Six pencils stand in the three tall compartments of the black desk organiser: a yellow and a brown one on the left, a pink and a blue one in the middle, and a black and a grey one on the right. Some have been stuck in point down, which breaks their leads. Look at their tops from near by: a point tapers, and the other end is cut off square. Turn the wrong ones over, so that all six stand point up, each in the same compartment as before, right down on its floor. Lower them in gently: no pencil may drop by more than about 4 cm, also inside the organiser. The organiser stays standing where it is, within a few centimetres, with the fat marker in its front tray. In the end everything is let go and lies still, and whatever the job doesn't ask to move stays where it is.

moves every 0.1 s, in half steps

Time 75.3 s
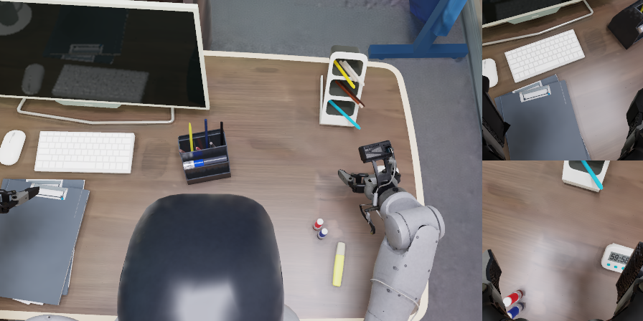C569 R576765356478559578597506523121e566760232 L380730334531557576593498463121e379737223

R477496500503496501460 L522506503502502499460
R451492498504490501460 L545514508504504499460
R408486496508482504460 L585526513506506498460e515502469
R378480496508478506460 L610534519509508497460e520504466
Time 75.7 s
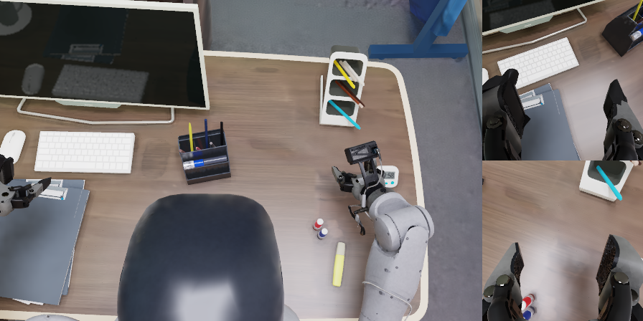C569 R563763356471555578595506531072e563760231 L391733337533553578592499461072e382739221

R361478495510474505460 L630548514508512497460
R358476494512472504460 L635546517509512495460
R358478492510472505476 L639540517509514495475
R356478495510474505489 L638538520508512493489
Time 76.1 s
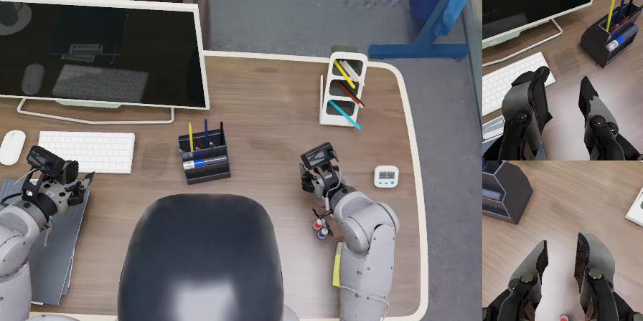C569 R535758355455549575587506548027e557761230 L417742341540548578589500454026e390744219

R356476495511474507500 L638538520510512492500
R356472495511472507500 L640538519511512494500
R361472495512474504500 L635536517511512494500
R363474495512474504500 L632534516511512494500
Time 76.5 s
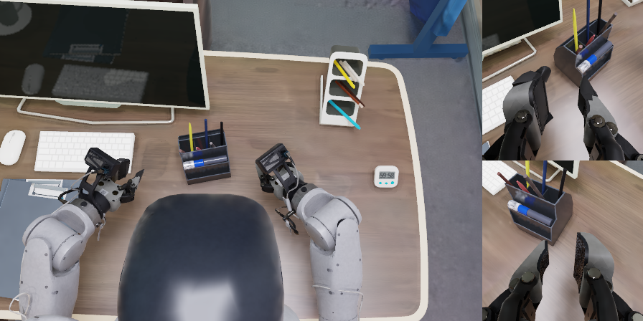C569 R506753354441541569577504564026e551762233 L443750345546541579586502448026e401750220

R392480495508480506500 L599528512506510494500
R423484497506486504500 L575520508502508495500
R461492499503492501500 L534510507
R485496501 L515502501
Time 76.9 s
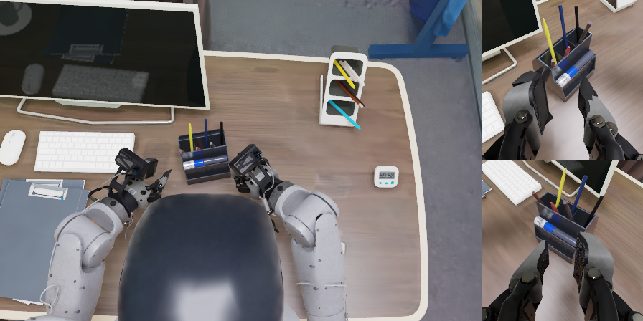C569 R493750353434538565571503570026e548762236 L456753346551538577583501445026e405752222

hold
hold
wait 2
R491508510500500494500
R481516519499502485500
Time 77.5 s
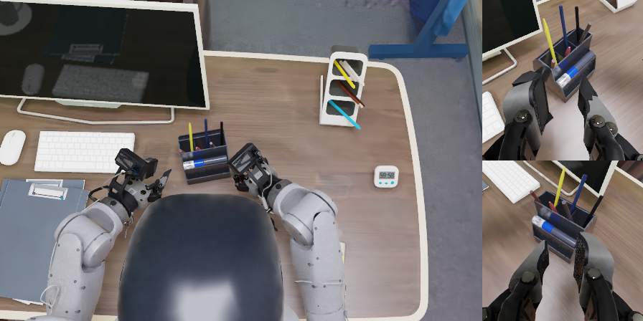C569 R492752354436541565572501570026e547762238 L456753346551538577583501445026e405752222

R466530535501502472500
R454538545500502464500
R447540550500500470500
R448536552502500480500
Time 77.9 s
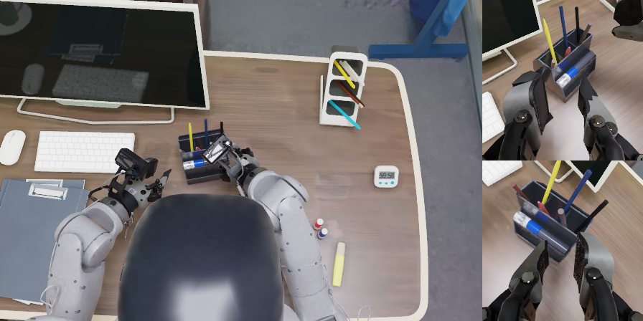C569 R484761363448553566571485568026e544761248 L456753346551538577583501445026e406752222

R458536549501500491500
R462532543
R472526535
R478522529
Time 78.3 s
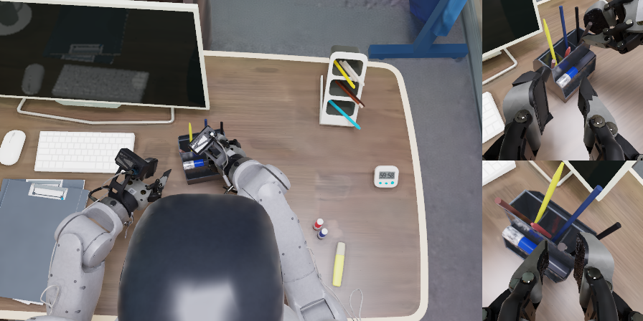C569 R477767371449554566571483568026e541759254 L456753346551538577583501445026e406752222

R486510515
R496504506
hold
hold
hold
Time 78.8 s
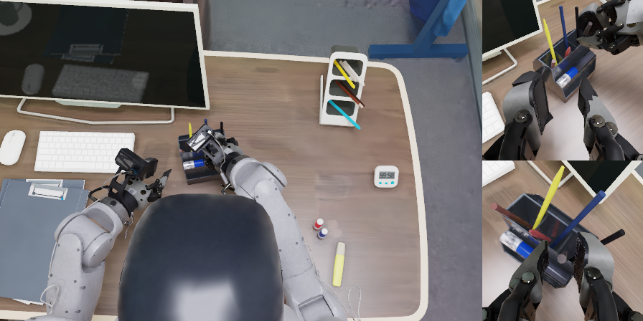C569 R476768373449554566571483569026e540759256 L456753346551538577583501445026e406752222

R500498500500500500474
R500500500500500500474
R500500500500500500486
R500500500500500500495
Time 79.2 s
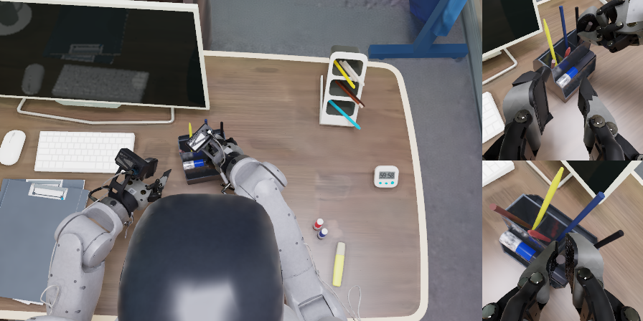C569 R476768373449554567571483568006e540759256 L456753346551538577583501445026e406752222

R500500500500500500495
R500500500500500500495
R501476497 L500500500500500500506
R503452497 L500500500500500500506
R506416498 L502496506500500494505
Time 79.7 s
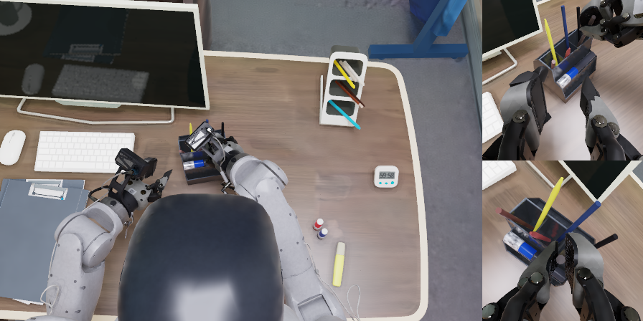C569 R476762372449555566571484569006e539758257 L456753346551537577583501445030e406753223

R509398497 L504490511497500486500
R510384499 L507484519493500475500
R510386499 L507480525491500467500
R517388505500502517495 L507476532488500460500
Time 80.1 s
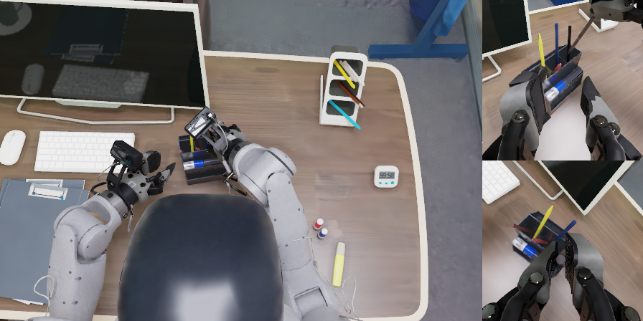C569 R478742371448555565571486569006e536755263 L459749350559530575581481444031e409754227

R525390510496502531495 L508472535487500456500
R539404516492504543495e518486534 L509470537486500454500
R544414518490504552495e533492527 L511470537488502453500
R558452520489506555495 L512472536488502453500
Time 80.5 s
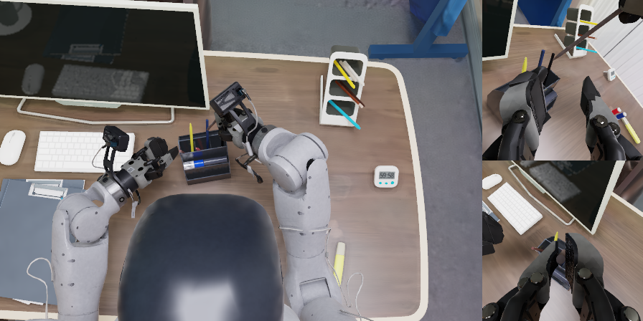C569 R485723373432539563571514569006e537753268 L462742357568515572568450446031e414756234

R556478521487506561495 L516474535486500454500
R555502517484506565495e512518466 L523472535486500454500
R552508516482506565495e514518466 L526472533487502456500
R556516516482506563495 L530472532487502456500
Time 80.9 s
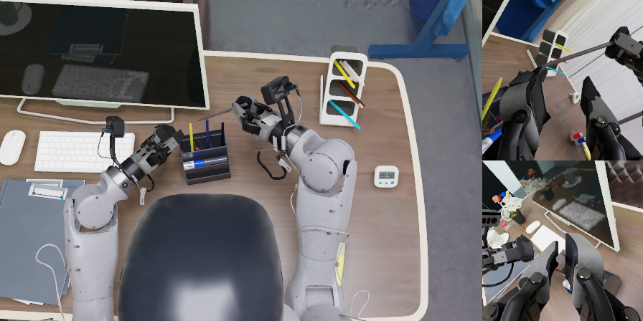C569 R496720376422509562557552564006e537755264 L466736364571499571546425452031e422757241

R555514517482504563495 L534472531489502455500
R550510516482504565495 L540472531488502453500
R550508516482506565495 L542474530487502456500
R547508513484504565495e495506480 L541472528487502458500
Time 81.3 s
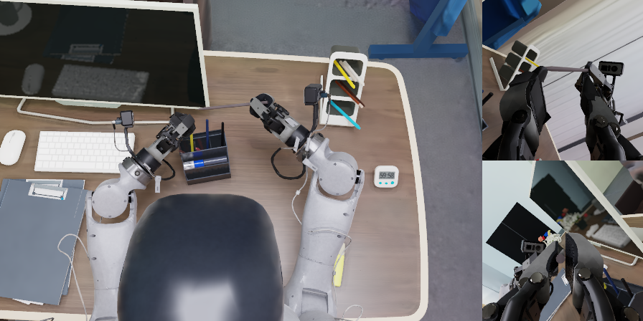C569 R507721380426479564527579556006e533756260 L473730370568483571519411460031e432757246

R545508514484504563495e502506482 L541472528489502457500
R536516511485502543495 L541476528491502467500
R526512508492502530495 L543482527495500479500e506496523
R512504504495502517495 L544480529498500488500e491498529
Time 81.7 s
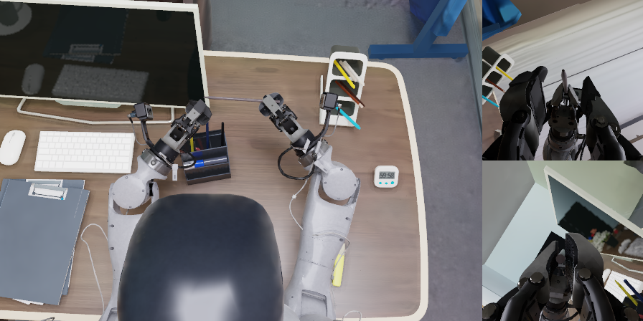C569 R514723382436464567503587549006e533757258 L481725376563472572500407464031e438756250

R504504501e521506493 L550488527
Re529508492 L541486526
R499506498 L533488522
L517494513e487498517
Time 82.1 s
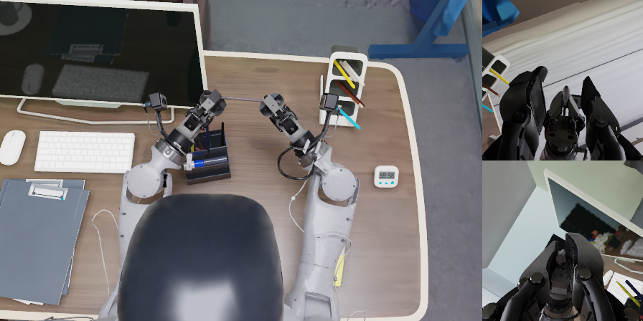C569 R514723382436464568502588548006e535758257 L489722381564472572499406465031e439755255

L506498504e481502507
L500504500
hold
hold
hold
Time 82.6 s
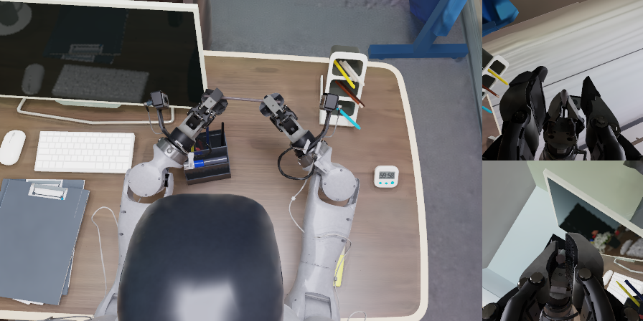C569 R514723382436464568502588548006e535758257 L489722381564472572499406465031e437755256

L500502500500500500469
L500502500500500500469
L500500500500500500480
L500500500500500500494e488502502
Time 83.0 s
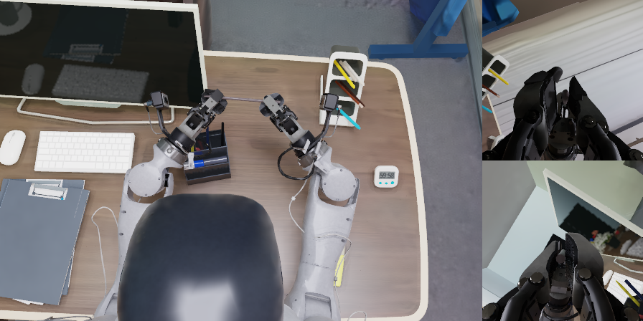C569 R514723382436464568502588548006e535758256 L489722381564472572499406465006e437755256

L500500500500500500494e488502502
L500500500500500500494
hold
hold
R500500500500500500520
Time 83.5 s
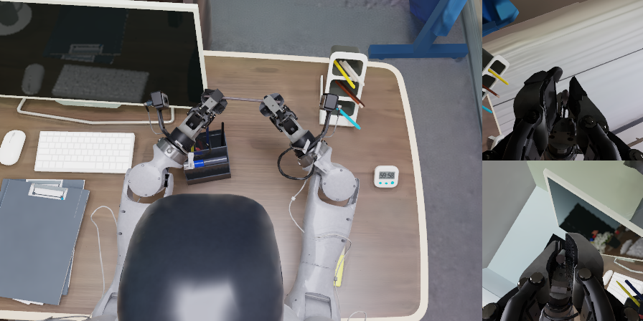C569 R514723382436464568502588548008e535758256 L489722381564472572499406465006e436755256

R500500500500500500520
R500500500500500500516
hold
hold
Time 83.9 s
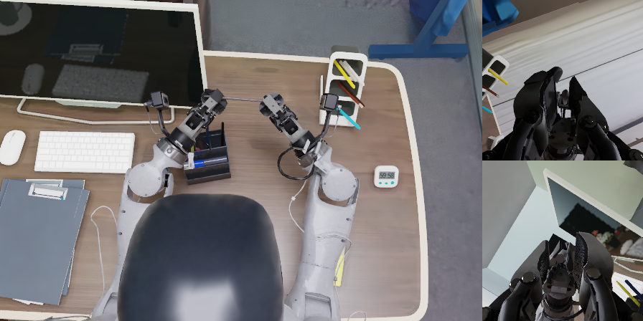C569 R514723382436464568502588548025e536758256 L489722381564472572499406465006e436755257

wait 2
R519506487
R536512475
R549524464502500495500 L489500499502502506494
R551528457503500490500 L478498499504504511494
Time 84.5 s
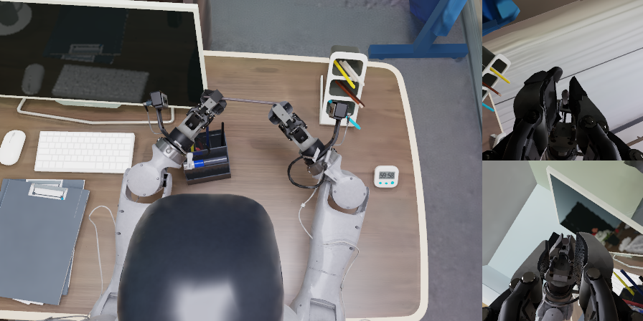C569 R521726376435464567502587549025e539759253 L488723381565473571501407464006e434755257

R527532461505500473500 L486494496512508530494e448498520
R501532466511500458500 L498492494518510545494e437494532
R482534466515498446500 L511490488522514556494
R476540462516498442500 L514490485525518561494
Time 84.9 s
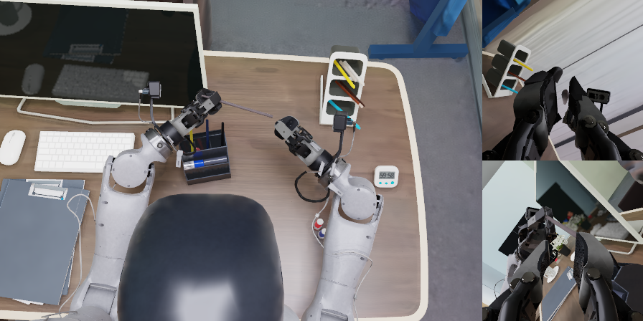C569 R520732369426480565529578556025e545761247 L489723379577489562527416453006e422753264

R470538462515498440500 L512490487527520565494
R463538462515498440500 L512488487527518565494
R454534465518496441500 L512486487527518565494
R448534465516496444500 L512488487527518565494
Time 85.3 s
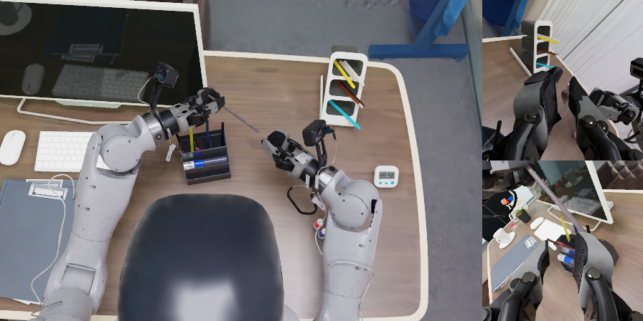C569 R512739362423507563557551564025e549762242 L492723376584518552552446435006e411746275

R444532467516498444500 L511488490527518565494
R440532466517498445500 L512488487525518565494
R438530467516496448500 L512486487527518565494
R440528466513496451500 L512486487527520565494
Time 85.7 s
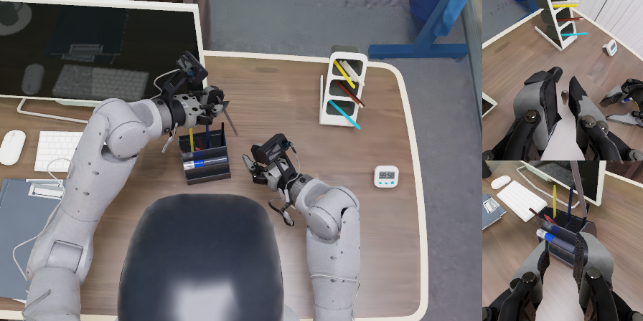C569 R500747356430530565571518568025e548762237 L495723372574547547559485421006e405735287

R453518474510496463500 L509500490522518558494
R464512481508496474500 L506510494521514548494
R482508491504498486500 L499544498513508531494
R492500494 L496568499506504517494
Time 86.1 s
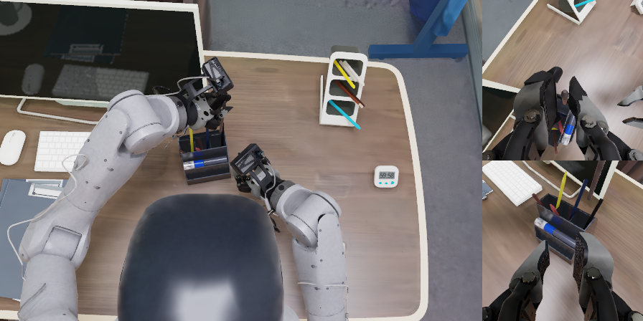C569 R493749353434538565571503570025e548762236 L496729371562561548553512416006e404728293

L491574499501502508494e476512481
L491570499e478512480
L492540501
L497518499
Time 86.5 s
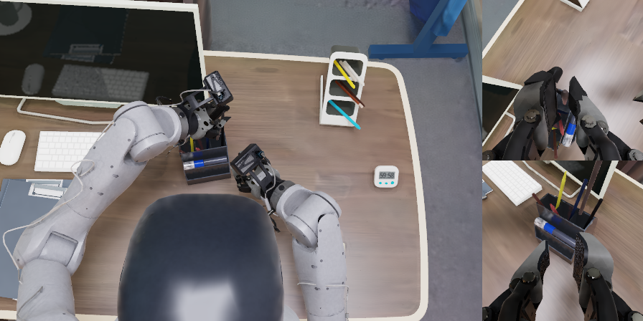C569 R493749352434538565571503570025e548762236 L494739371561563548552513416006e402731290

hold
hold
L499516503
L499534504501500497494
L496554501
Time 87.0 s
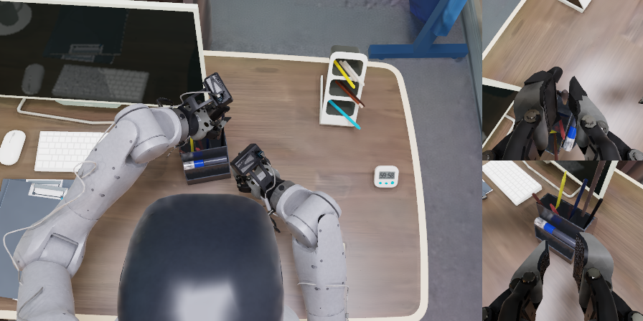C569 R493749352434538565571503570025e548762236 L494743372562562548552514416006e401732289

L492562501
L488576502
L485588501
L487588498
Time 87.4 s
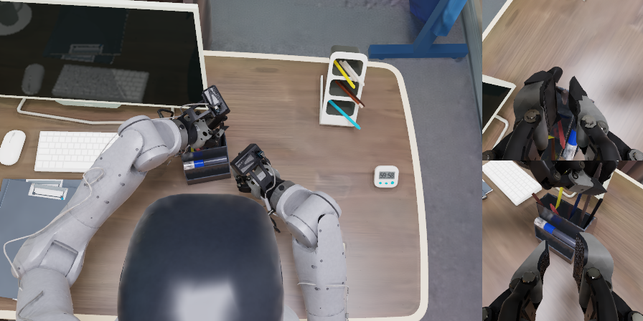C569 R493749352434538565571503570025e548762236 L492757373562561549552514416006e400735284

L489574499
L492556501
L492548501
L496528499e507512491
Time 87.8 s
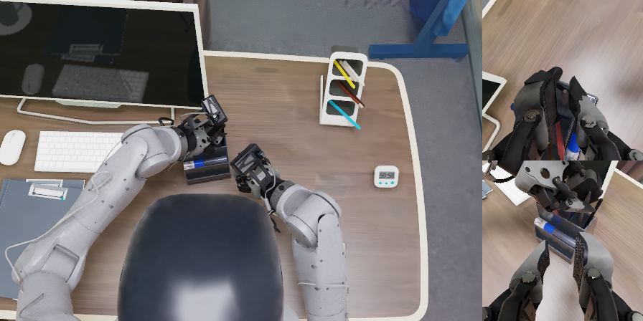C569 R493749352434538565571503570025e548762236 L491768373562562548552514416006e400738282

L497512497e508508493
hold
hold
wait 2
L500500500500500500514
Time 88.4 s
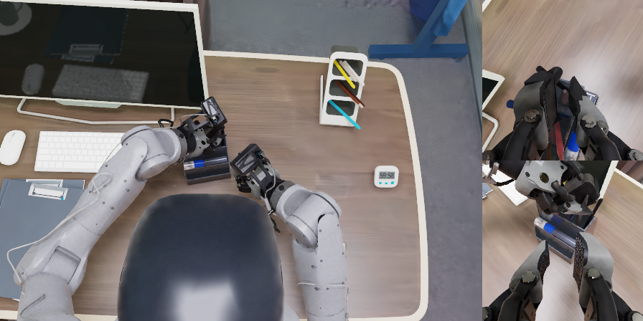C569 R493749352434538565571503570025e548762236 L491769373562562548552513416007e400739281

L500500500500500500510
L500500500500500500508
hold
hold
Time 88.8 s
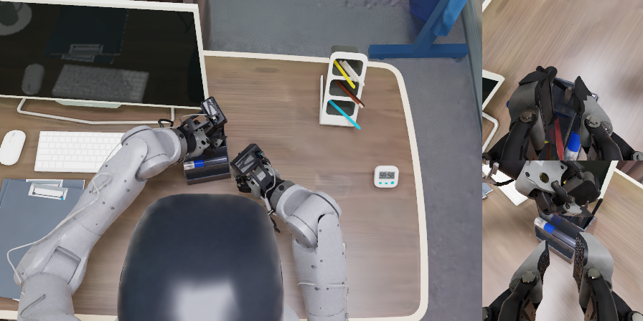C569 R493749352434538565571503570025e548762236 L491769373562562548552513416015e400738281

hold
L504474499
L508446497
L502426493503496497500
L491426486504494494500
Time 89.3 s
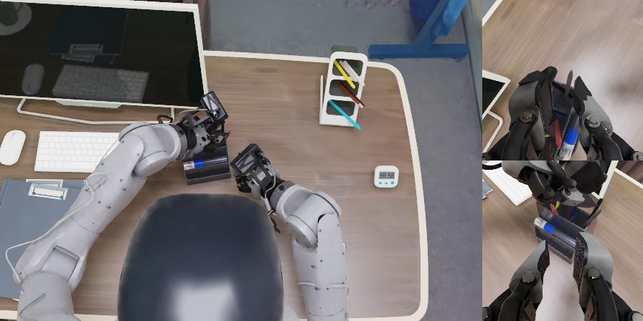C569 R493749352434538565571503570025e548762236 L491758371562561549554513417015e399738280

L455454461504486488500
L425476441507476483500
L408496424508472480500
L404496417509472478500
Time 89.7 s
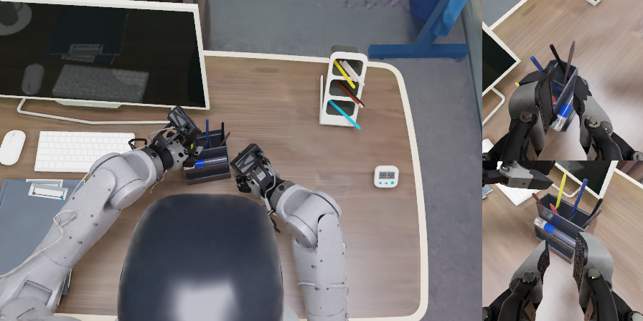C569 R493749352434538565571503570025e547762237 L476751361560550563569509428015e386740262

R497504516493502498500 L401506416507470478500e434498341
R493508530485506494500 L404510417506470481500e450484337
R485506556473508490500 L426512434503478484500
R479506575463510485500 L445512451503484490500
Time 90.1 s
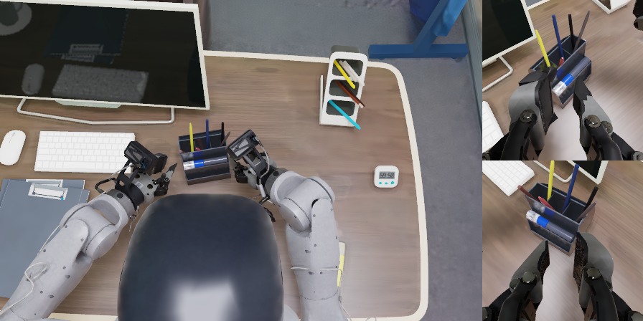C569 R493754360441553561575509565025e544760248 L459751348553538576581502442015e377738236

R475500587461510486500 L471508476501492496500
R473500592459510485500 L490506491
R474502589459512485500e487422644
R473498588461510484500e502408639
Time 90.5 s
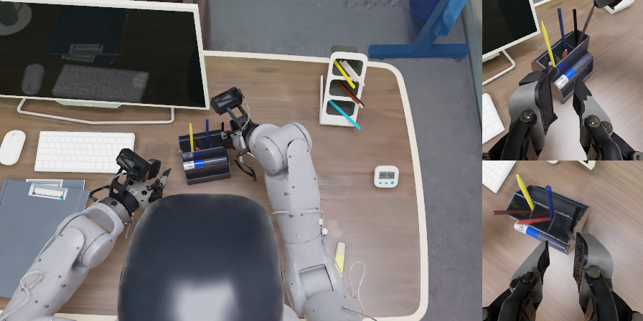C569 R489759377453576545582520553025e538749275 L457752346552538577583501444015e375736231

R488502568471506485500
R492498551480506490500
R491498524490502495500
R494496508
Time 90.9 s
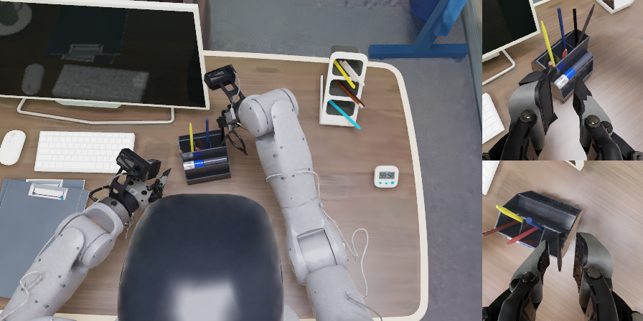C569 R488760386459584537585520548025e538738289 L457752345552538577583501444015e375736231

R496498499
hold
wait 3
R496516501493500498500
R492532503485500494500
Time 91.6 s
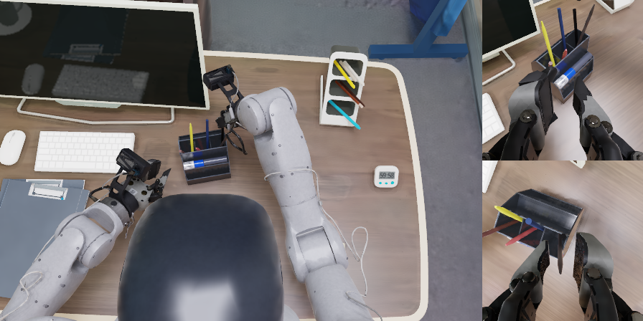C569 R487763386460585533585521547025e538736289 L457752346552538577583501444015e375736231

R488542502485500494500
R486544503487500494500e505474521
R489544504492500496500e512484515
R501542508
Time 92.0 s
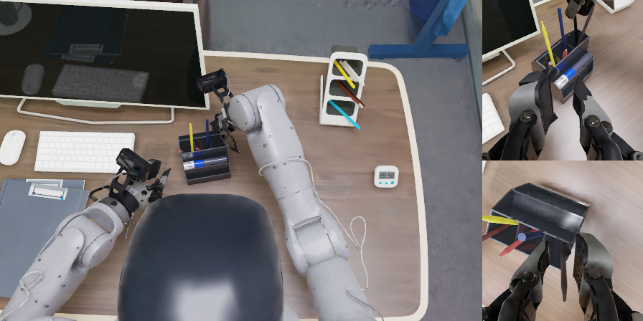C569 R484771386462589527586522546025e538733292 L457752346552538577583501444015e375736231

R503526503
R502510499
hold
hold
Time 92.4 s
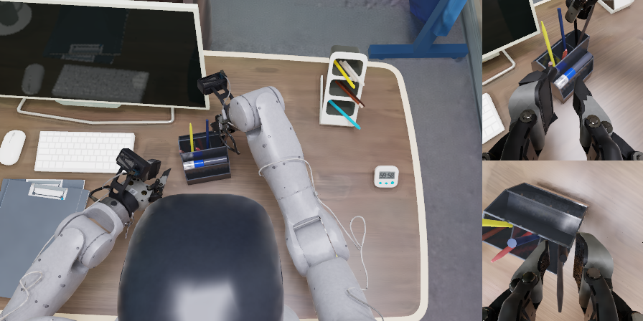C569 R484773386463589527586522546025e538733292 L457752346552538577583501444015e375736231

R502502499500500500475
R502502499500500500475
R501500502500500500486
R501500502500500500495
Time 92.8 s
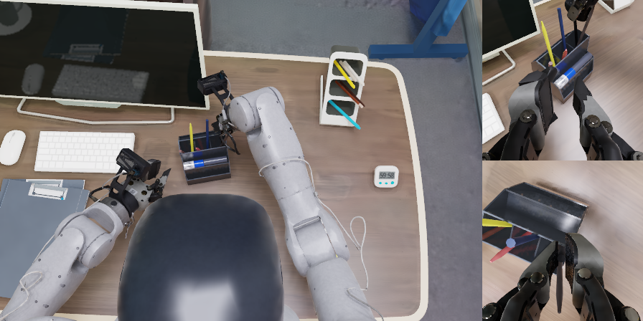C569 R484774386463589527586522546006e538733292 L457752346552538577583501444015e375736231

R500500500500500500495
R500500500500500500495
R496474501 L501496502499500492516
R492448503 L500492506497500486516
R484412508 L498488513491500475511
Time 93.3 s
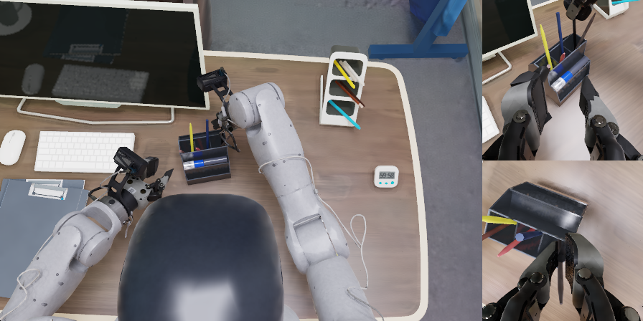C569 R484768386464590526586522545006e539730294 L457751346555535576582494443029e376737231

R479392507 L500482517491500467500
R478382510e549418551 L496474525491498461500
R499386515505500496495 L497472527489500455500
R519392512506506513495 L495470529488500453500
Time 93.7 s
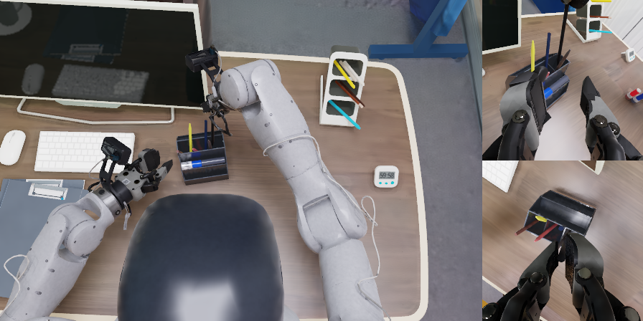C569 R480746387460588526585526546006e545719301 L458745350565524572575465444031e380740232

R531394504506510530495 L495472529486498454500
R543416496506516547495 L499472528486500454500
R542436487507518557495 L503472527488500453500
R543472477507518563495e583592435 L507472525488500453500e545532514
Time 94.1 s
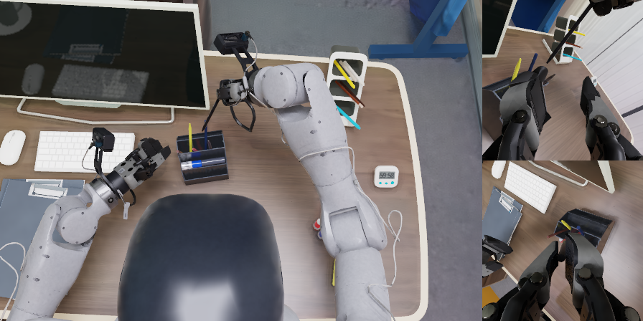C569 R485728385435567536575553540006e556726296 L458739355570508571558437449031e386745235

R539492472506520568495e572602414 L510472524487500451500
R545510470505522564495 L515472524486500452500
R538508468504520566495 L521474524486500454500
R532506465505518568495 L529474522487502456500
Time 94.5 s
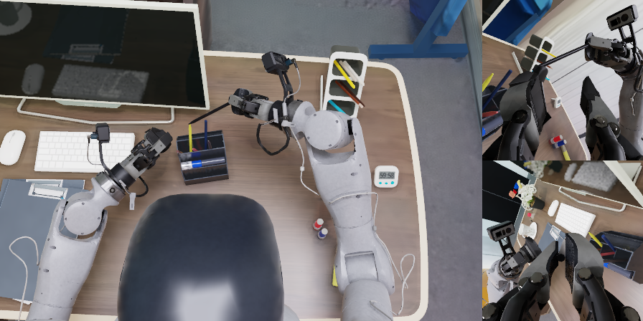C569 R493725380417528549548581535006e563746277 L460732360570490571533417456031e395751238

R532506465505520570495 L531474521488502453500
R531506466503520569495 L531474521489502455500
R529504469502518567495 L530476519487502458500
R521504476502514550495 L533478522491500469500
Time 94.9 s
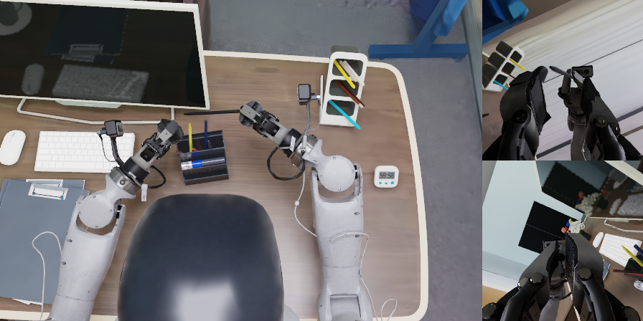C569 R500724375421487560511593535006e554758257 L465727365566475571506407463031e405754241

R515508482500510536495 L538482525495500479500
R507500491500504519495 L545484527496502489500
R503502497498502507495 L546486529
L541486526
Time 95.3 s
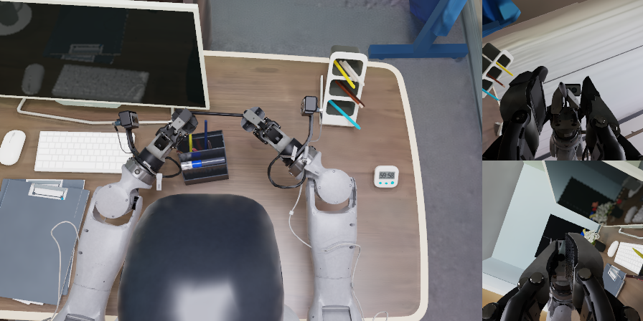C569 R502725373425478563501594535006e549760251 L473724370564473572499406465031e411756247

L537488521
L523494511
L510498503
hold
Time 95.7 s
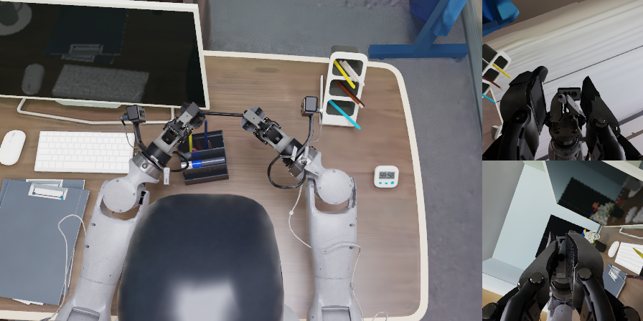C569 R502725373425477563501594535006e549760251 L476722372564472571499406465031e413756250

hold
hold
L502500499500500500469
L502500499500500500469
L502500499500500500481
